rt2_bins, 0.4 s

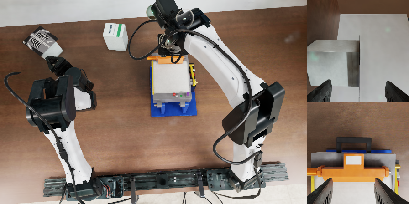R 451 -53 194, 39 -2 -92, -5 -100 0, 42. L 484 417 104, 65 76 0, 0 0 100, 55. Camera 61 30 791, 31 -1 -95, -7 -100 -1

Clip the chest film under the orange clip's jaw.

0 128 128 128 128 128 128 140 133 134 128 128 128 128 100
